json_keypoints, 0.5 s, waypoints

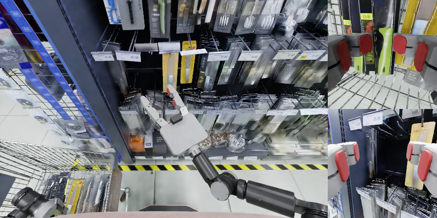R 548 45 994, 85 50 18, 51 -86 0, 106. L 165 606 474, -5 27 -96, 14 -95 -28, 23. Base. Camera 80 1 1461, 64 2 -77, 1 -100 -2
{"right": {"points": [446.5, -14.5, 972.6, 516.4, 99.6, 994.3, 580.2, -9.0, 994.4]}, "left": {"points": [171.0, 573.0, 589.2, 168.1, 585.3, 468.0, 162.2, 625.8, 479.7]}, "base": [0.0, 0.0, 0.000]}

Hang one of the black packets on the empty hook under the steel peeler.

{"right": {"points": [446.6, -14.6, 972.4, 516.2, 99.6, 994.2, 580.2, -8.9, 994.3]}, "left": {"points": [172.8, 572.6, 591.4, 170.0, 585.8, 470.4, 164.2, 624.7, 481.7]}, "base": [0.0, 0.0, -0.001]}
